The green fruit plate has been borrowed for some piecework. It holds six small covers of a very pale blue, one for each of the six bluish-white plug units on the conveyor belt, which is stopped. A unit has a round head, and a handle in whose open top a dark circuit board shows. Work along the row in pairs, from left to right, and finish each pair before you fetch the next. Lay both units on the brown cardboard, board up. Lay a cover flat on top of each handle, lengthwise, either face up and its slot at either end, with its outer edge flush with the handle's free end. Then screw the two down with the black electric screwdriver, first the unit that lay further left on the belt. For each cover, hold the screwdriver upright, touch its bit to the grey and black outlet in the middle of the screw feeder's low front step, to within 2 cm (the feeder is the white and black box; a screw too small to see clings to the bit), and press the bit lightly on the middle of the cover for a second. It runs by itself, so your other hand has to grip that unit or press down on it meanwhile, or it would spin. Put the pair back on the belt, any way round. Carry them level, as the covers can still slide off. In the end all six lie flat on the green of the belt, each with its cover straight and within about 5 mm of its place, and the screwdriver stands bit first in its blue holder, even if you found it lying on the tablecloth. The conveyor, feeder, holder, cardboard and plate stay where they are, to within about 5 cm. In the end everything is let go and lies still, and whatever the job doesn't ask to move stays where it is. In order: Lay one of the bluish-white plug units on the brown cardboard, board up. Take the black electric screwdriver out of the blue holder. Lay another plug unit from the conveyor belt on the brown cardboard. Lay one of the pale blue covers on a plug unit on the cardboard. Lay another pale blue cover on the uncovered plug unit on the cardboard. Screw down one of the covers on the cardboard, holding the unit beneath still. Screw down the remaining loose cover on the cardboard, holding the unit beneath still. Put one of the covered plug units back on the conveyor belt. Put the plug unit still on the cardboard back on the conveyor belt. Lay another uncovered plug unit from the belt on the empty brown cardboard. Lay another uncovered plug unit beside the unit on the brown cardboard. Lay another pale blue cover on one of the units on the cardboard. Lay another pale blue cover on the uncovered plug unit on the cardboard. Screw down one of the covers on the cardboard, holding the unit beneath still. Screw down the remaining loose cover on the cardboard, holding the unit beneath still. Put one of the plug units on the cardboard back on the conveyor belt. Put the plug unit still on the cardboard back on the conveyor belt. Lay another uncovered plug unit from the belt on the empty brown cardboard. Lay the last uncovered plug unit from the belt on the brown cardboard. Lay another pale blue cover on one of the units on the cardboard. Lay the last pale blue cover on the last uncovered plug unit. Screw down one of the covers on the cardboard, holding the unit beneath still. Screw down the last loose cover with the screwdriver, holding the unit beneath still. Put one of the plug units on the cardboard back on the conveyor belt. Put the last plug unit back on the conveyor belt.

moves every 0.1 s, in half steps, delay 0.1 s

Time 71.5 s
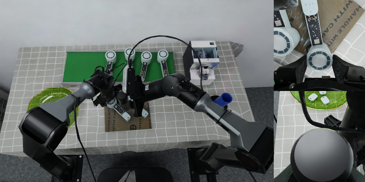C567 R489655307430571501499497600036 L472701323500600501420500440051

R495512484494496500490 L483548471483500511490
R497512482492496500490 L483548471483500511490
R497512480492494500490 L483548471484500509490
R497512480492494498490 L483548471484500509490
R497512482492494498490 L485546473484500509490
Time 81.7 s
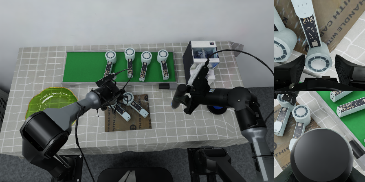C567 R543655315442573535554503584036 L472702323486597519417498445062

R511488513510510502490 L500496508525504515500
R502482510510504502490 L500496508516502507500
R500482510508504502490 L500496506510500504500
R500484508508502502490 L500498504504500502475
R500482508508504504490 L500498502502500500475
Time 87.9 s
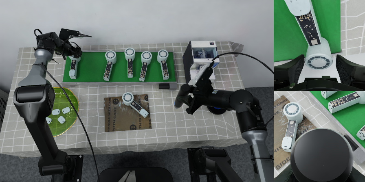C567 R545657316444573539558501581036 L423692384507592539402498521067

R500484508506504502490 L527438473500496500500
R500484508506504504490 L555436447498492498500
R500484508506504502490 L588460420500486498505
R500484508506504502490 L613488405500484496505
R500484508506504504490 L621512400502484496500
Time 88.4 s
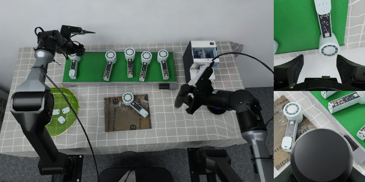C567 R545657316444573539558501581036 L432681377505591541401498515070

R500484508506504502490 L621520402504484496500
R500484508506504502490 L617522403506484498500
R500484508506504504490 L615520403506484498500
R500484508506504502490 L613520403506486498500
R500484508506504502490 L613520403506488498500
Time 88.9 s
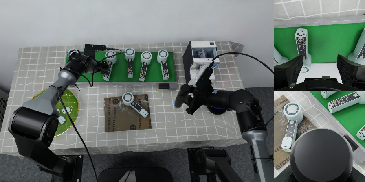C567 R545657316444573539558501581036 L458685357501590543400498505071

R500484508506504504490 L611520401506490498500
R500484508506504502490 L611520401506492498500
R500484508506504502490 L605520403506492498500
R500484508506504504490 L599520405506492500500
R500484508506504502490 L574518419504492502500
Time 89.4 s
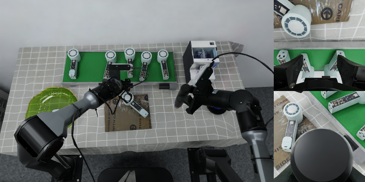C567 R545657316444573539558501581036 L484688338501587549400501501071

R500484508506504502490 L551520434502492504500
R500484508506504504490 L518520461498494506500
R500484508506504502490 L497514480498494508500
R500484508506504502490 L486510491498496508500
R500484508506504504490 L482508495498496508500
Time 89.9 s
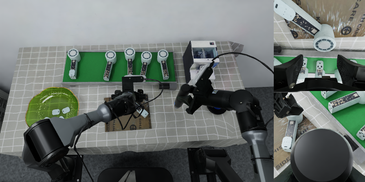C567 R545657316444573539558501581036 L496690329502586551400503499071

R500484508506504502490 L484506495498498508500
R500484508506504502490 L484506495498498508500
R500484508506504504490 L486506497500498506500
R500484508506504502490 L486506497500500506500
R500484508506504502490 L486506495498498506500
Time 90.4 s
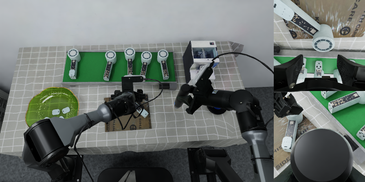C567 R545657316444573539558501581036 L495690329501586551400502498071

R500484508506504504490 L486508495498498508500
R500484508506504502490 L486508495498498508500
R500484508506504502490 L486506495498500506500
R500484508506504504490 L486506495498500506500
R500484508506504502490 L488506495498500506500
R500484508506504502490 L486506495498498506500
R500484508506504504490 L486506495498498506500
R500484508506504502490 L486506495498498506500
R500484508506504502490 L486506495498500506500
R500484508506504504490 L486506495498500506500
R500484508506504502490 L488506495498500506500
R500484508506504502490 L486506495498498506500
R500484508506504504490 L486506495498498506500
R500484508506504502490 L486506495498498506500
R500484508506504502490 L486506495498500506500
R500484508506504504490 L488506495498500506500
R500484508506504502490 L484526495498500506500
R500484508506504502490 L480546493498498506500
R500484508506504504490 L480562493498498506500
R500484508506504502490 L484568495
R500484508506504502490 L488554497
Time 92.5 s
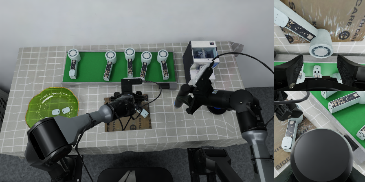C567 R545657316444573539558501581036 L494696328500586550400501497071

R500484508506504504490 L490540498
R500484508506504502490 L488524497
R500484508506504502490 L488516495
R500484508506504504490 L486510495498500506466
R500484508506504502490 L486506495498500506466
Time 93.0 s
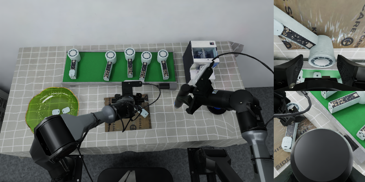C567 R545657316444573539558501581036 L494701329500586551400501497064

R500484508506504502490 L486506495498500506481
R500484508506504504490 L486506495498500506487
R500484508506504502490 L486506493498500504487
R500484508506504502490 L486506493498500504487
R500484508506504504490 L486492493
R500484508506504502490 L486478493
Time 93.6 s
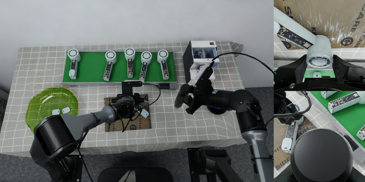C567 R545657316444573539558501581036 L494701329500586551400501498052

R500484508506504502490 L474448507498502506490
R500484508506504504490 L465418522500506504490
R500484508506504502490 L448404550502514504490
R500484508506504502490 L433408567502520504490
R500484508506504504490 L422416576502524504490
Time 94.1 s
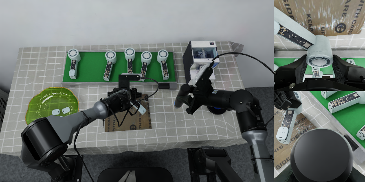C567 R545657316444573539558501581036 L490690333502587550400501504052

R500484508506504502490 L422420576502528504490
R500484508506504502490 L420432580502532504490
R500484508506504504490 L420442586502536504490
R500484508506504502490 L418456588502538504490
R500484508506504502490 L420466590500540502490
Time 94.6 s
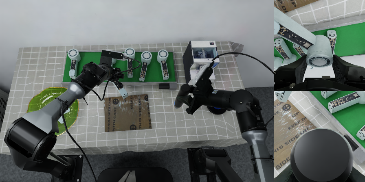C567 R545657316444573539558501581036 L473676351510586549403498523052

R500484508506504504490 L422476588498542502490
R500484508506504502490 L422478586498544502490
R500484508506504502490 L424500585500546502490
R500484508506504504490 L428520583500546502490
R500484508506504502490 L432544577498546500490
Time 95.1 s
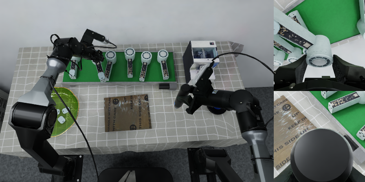C567 R545657316444573539558501581036 L456674372522587544413497549052

R500484508506504502490 L436554573498544500490
R500484508506504504490 L455554552498534498490
R500484508506504502490 L472552533500524498490
R500484508506504502490 L491542512500514498490
R500484508506504504490 L502534502500510496490
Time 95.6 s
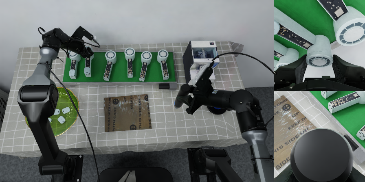C567 R545657316444573539558501581036 L443688384530588537426498567052

R500484508506504502490 L506522500502504496490
R500484508506504502490 L506518500
R500484508506504504490 L506510498
R500484508506504502490 L504510496
R500484508506504502490 L504510496
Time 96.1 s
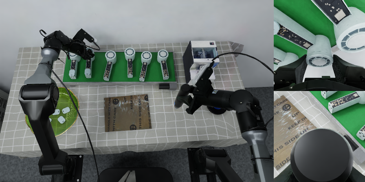C567 R545657316444573539558501581036 L444691385532587537428498569052

R500484508506504504490 L504508496
R500484508506504502490 L502508496500502498517
R500484508506504502490 L502508498500502498517
R500484508506504504490 L502508496498502498511
R500484508506504502490 L504508494
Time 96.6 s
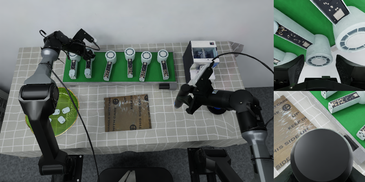C567 R545657316444573539558501581036 L443691386532587538428497569067

R500484508506504502490 L506482492
R500484508506504504490 L506452492
R500484508506504502490 L543438486496492500500
R500484508506504502490 L579436478492484502500
R500484508506504504490 L617456474490474504506
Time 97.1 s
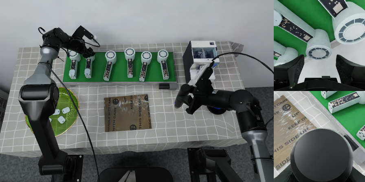C567 R545657316444573539558501581036 L445686386531587538425497567067

R500484508506504502490 L642478471488470503506
R500484508506504502490 L621494474488470503500
R500484508506504504490 L595496480490474502500
R500484508506504502490 L551498488494482502500
R500484508506504502490 L514504491494490502500
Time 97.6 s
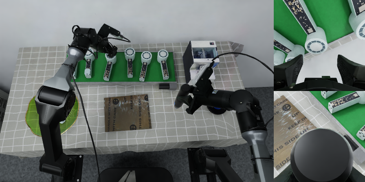C567 R545657316444573539558501581036 L471681382522590538415498553072

R500484508506504504490 L496506492494496502500
R500484508506504502490 L494504492
R500484508506504502490 L496504492
R500484508506504504490 L496504494
R500484508506504502490 L496504494
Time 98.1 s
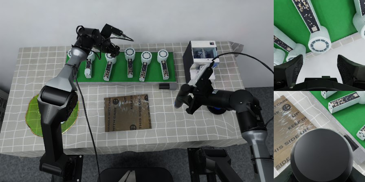C567 R545657316444573539558501581036 L472682382520590538414498551072

R500484508506504502490 L496504492
R500484508506504504490 L494504492
R500484508506504502490 L494504492
R500484508506504502490 L494504492
R500484508506504504490 L494504492
R500484508506504502490 L496504492
R500484508506504502490 L496502494
R500484508506504504490 L496502496
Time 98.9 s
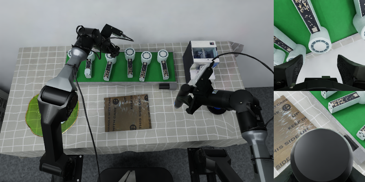C567 R545657316444573539558501581036 L472682382520591537414498551072

R500484508506504502490 L496502498
R500484508506504502490
R500484508506504504490
R500484508506504502490
R500484508506504502490
R500484508506504504490
R500484508506504502490
R500484508506504502490
R500484508506504504490
R500484508506504502490
R500484508506504502490 L500520500
R500484508506504504490 L500538500
R500484508506504502490 L500552502
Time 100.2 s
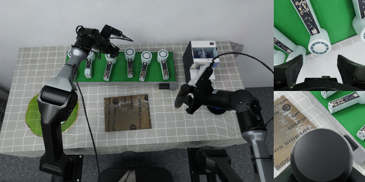C567 R545657316444573539558501581036 L472683381520591536414498551072

R500484508506504502490 L502554506
R500484508506504504490 L504544506
R500484508506504502490 L506532506
R500484508506504502490 L506518506
R500484508506504504490 L506508506
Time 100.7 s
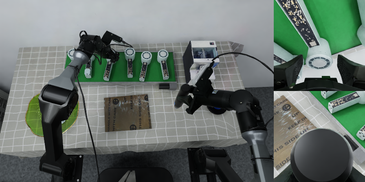C567 R545657316444573539558501581036 L471692381519592535414498550072

R500484508506504502490 L506502504504500498465
R500484508506504502490 L506498504504500498465
R500484508506504504490 L506498504502500498480
R500484508506504502490 L506498504502500498487
R500484508506504502490 L506498504504500498487
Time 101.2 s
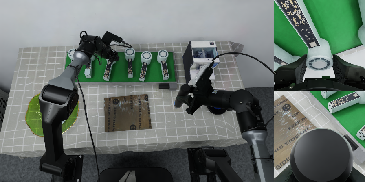C567 R545657316444573539558501581036 L471693381519591536414498550052

R500484508506504504490 L506498504504500498487
R500484508506504502490 L506478502
R500484508506504502490 L506456502
R500484508506504504490 L519436469502484498490
R500484508506504502490 L533416435504466496490
R500484508506504502490 L549418396504448496490
R500484508506504504490 L564432371504438494490
R500484508506504502490 L571456359504430494490
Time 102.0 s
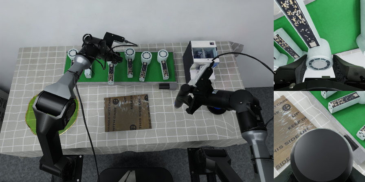C567 R545657316444573539558501581036 L475682369511592537405498532052

R500484508506504502490 L569474359506428494490
R500484508506504504490 L561510363506432496490
R500484508506504502490 L554542366504436496490
R500484508506504502490 L548562380502444496490
R500484508506504504490 L545570390502450496490
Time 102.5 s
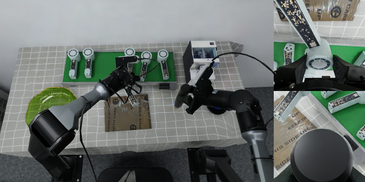C567 R545657316444573539558501581036 L489684339492592540401498486052

R500484508506504502490 L532564423504464496490
R500484508506504502490 L520564449504476498490
R500484508506504504490 L511556476504488500490
R500484508506504502490 L508546494
R500484508506504502490 L510534502
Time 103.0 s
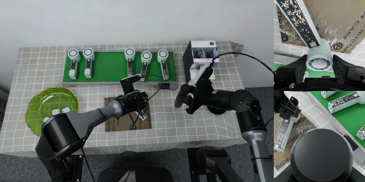C567 R545657316444573539558501581036 L493697326483591538406498465052

R500484508506504504490 L510526502
R500484508506504502490 L508514500
R500484508506504502490 L508506500
R500484508506504504490 L508502500
R500484508506504502490 L508500500
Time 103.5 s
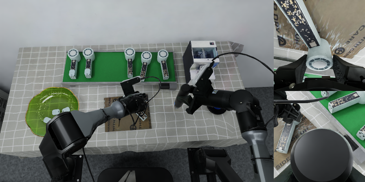C567 R545657316444573539558501581036 L493701326483591538407498464052

R500484508506504502490 L508500500502504498517
R500484508506504504490 L508500500502504498517
R500484508506504502490 L508500500502504498511
R500484508506504502490 L506500498
R500484508506504504490 L506476498
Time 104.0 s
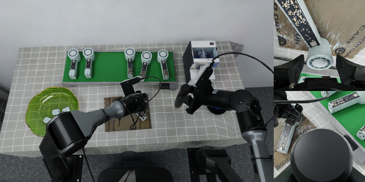C567 R545657316444573539558501581036 L493701326484591539407499464067

R500484508506504502490 L504454498
R500484508506504502490 L503430526502510500500
R500484508506504504490 L504414552502518500500
R500484508506504502490 L502426592506530502500
R500484508506504502490 L496444622508538504500
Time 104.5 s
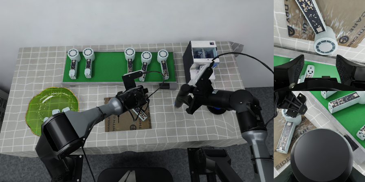C567 R545657316444573539558501581036 L495691332488590542404501471067

R500484508506504504490 L497460638508544504500
R500484508506504502490 L501472644508550504500
R500484508506504502490 L507474646508554502500
R500484508506504504490 L509472647510556500500
R500484508506504502490 L509474641510556500500
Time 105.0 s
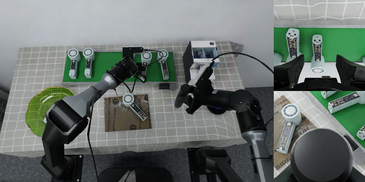C567 R545657316444573539558501581036 L494683360499588547400498501067

R500484508506504502490 L510478637510554500500
R500484508506504504490 L511488611508546498500
R500484508506504502490 L508498584504538500500
R500484508506504502490 L506504544500524500500
R500484508506504504490 L505502516500514500500
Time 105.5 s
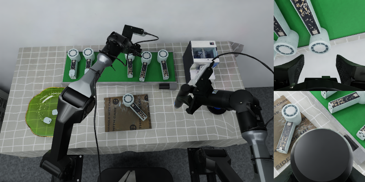C567 R545657316444573539558501581036 L495681385515586549405498532067

R500484508506504502490 L506498502
R500484508506504502490 L506496500
R500484508506504504490 L506494500
R500484508506504502490 L506494500
R500484508506504502490 L506496500
R500484508506504504490 L506496498
R500484508506504502490 L506496498
R500484508506504502490 L508496498
R500484508506504504490 L506496498
R500484508506504502490 L506496500
R500484508506504502490 L506496500
R500484508506504504490 L506496498
R500484508506504502490 L506496498
R500484508506504502490 L506496498
R500484508506504504490 L506496498
R500484508506504502490 L506496498
R500484508506504502490 L506496500
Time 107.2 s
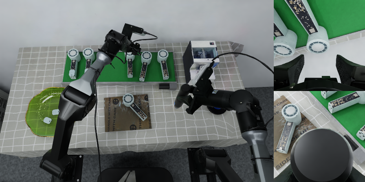C567 R545657316444573539558501581036 L495682387516586548407498536067

R500484508506504504490 L506496500
R500484508506504502490 L504496500
R500484508506504502490 L504496500
R500484508506504504490 L504496500
R500484508506504502490 L504496500
R500484508506504502490 L504496500
R500484508506504504490 L506516500
R500484508506504502490 L506536502
R500484508506504502490 L504550502
R500484508506504504490 L504554502
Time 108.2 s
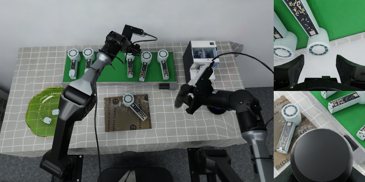C567 R545657316444573539558501581036 L495685386517586548407498536067

R500484508506504502490 L504544504
R500484508506504502490 L506532504
R500484508506504504490 L504520502
R500484508506504502490 L504512500
R500484508506504502490 L504506500500500500470
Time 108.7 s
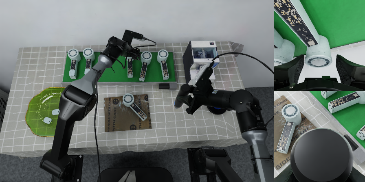C567 R545657316444573539558501581036 L495692387517586548407498536067

R500484508506504504490 L504500500500500500470
R500484508506504502490 L504500500502500500484
R500484508506504502490 L504502500502500500487
R500484508506504504490 L504502500500500500487
R500484508506504502490 L504502500500500498487
R500484508506504502490 L504482500
R500484508506504504490 L502462500
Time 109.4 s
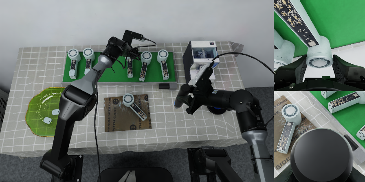C567 R545657316444573539558501581036 L495692387517586548407498536052

R500484508506504502490 L490446467500488500490
R500484508506504502490 L477434437502478498490
R500484508506504504490 L463442398502464496490
R500484508506504502490 L456454378506456496490
R500484508506504502490 L452470370508450496490
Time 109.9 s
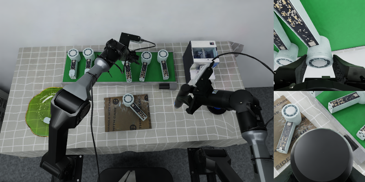C567 R545657316444573539558501581036 L490685374509588546403498524052

R500484508506504504490 L448480365508448496490
R500484508506504502490 L446486365508450494490
R500484508506504502490 L446488365506450494490
R500484508506504504490 L446498365506452494490
R500484508506504502490 L444506363504452496490
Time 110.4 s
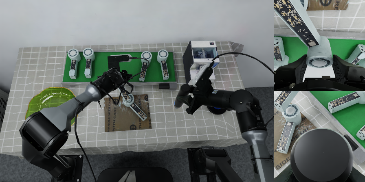C567 R545657316444573539558501581036 L479682344493587549401498489052

R500484508506504502490 L453540394504460498490
R500484508506504504490 L463570426504470500490
R500484508506504502490 L478576461504482502490
R500484508506504502490 L491568482504492500490
R500484508506504504490 L502554496
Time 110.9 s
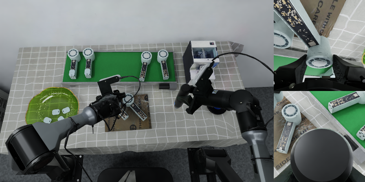C567 R545657316444573539558501581036 L471692325481586547406498466052

R500484508506504502490 L504546500
R500484508506504502490 L504534502
R500484508506504504490 L502528502
R500484508506504502490 L502518502
R500484508506504502490 L500510500
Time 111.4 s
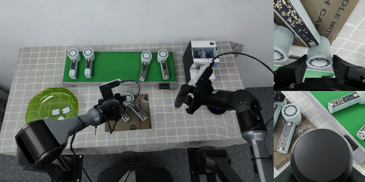C567 R545657316444573539558501581036 L471700325482586548406500465052

R500484508506504504490 L498504500
R500484508506504502490 L498504500
R500484508506504502490 L498504500500502500517
R500484508506504504490 L500504500500502500517
R500484508506504502490 L498504498500502502511
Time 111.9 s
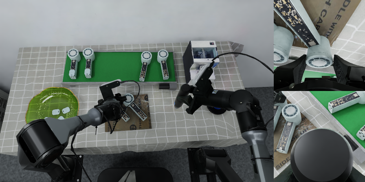C567 R545657316444573539558501581036 L472701325482586548406500465061

R500484508506504502490 L498502498
R500484508506504504490 L496478500
R500484508506504502490 L496454498
R500484508506504502490 L474438495496484500500
R500484508506504504490 L450434492490466498500
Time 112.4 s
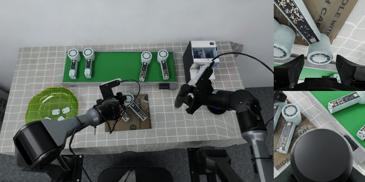C567 R545657316444573539558501581036 L472697325483586548406500466067

R500484508506504502490 L425458486482446493500
R500484508506504502490 L409480482478434489500
R500484508506504504490 L405498477477428487500
R500484508506504502490 L407504478479426485500
R500484508506504502490 L411506480483426481500
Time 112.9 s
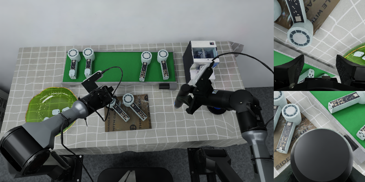C567 R545657316444573539558501581036 L457691322474592528426500432067

R500484508506504504490 L413506480485424479500
R500484508506504502490 L415508480487424479500
R500484508506504502490 L415510478489424479500
R500484508506504504490 L417512476491424478476
R500484508506504502490 L419514474493424478476
